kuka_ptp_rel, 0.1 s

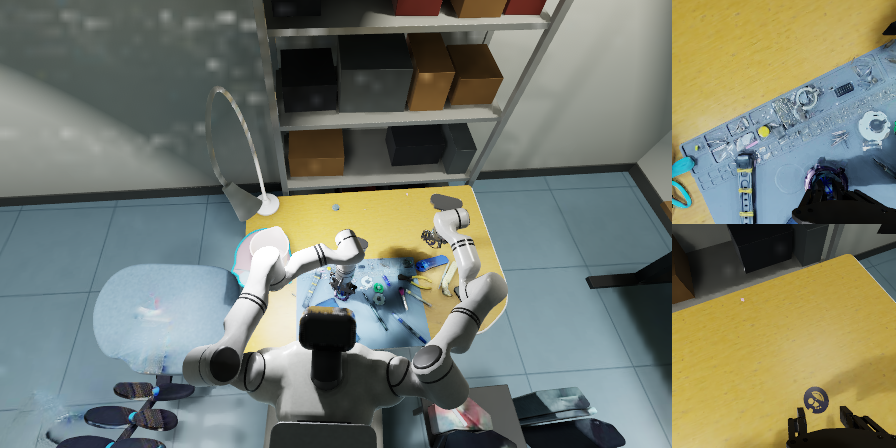R joints 53 78 -107 -49 -122 -75 206, 520 -364 45, 35 -9 -93, -26 -97 -1, 46. L joints -94 -113 122 50 110 93 -226, 317 -44 20, 0 0 -100, -35 -94 0, 14. Camera -152 -3 1195, 53 -1 -85, 3 -100 3

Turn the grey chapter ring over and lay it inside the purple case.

R: GRIP(45.7)
L: PTP_REL {A1 0.08, A2 -0.24, A3 0.01, A4 -0.51, A5 0.00, A6 -0.22, A7 0.35}
L: GRIP(19.1)
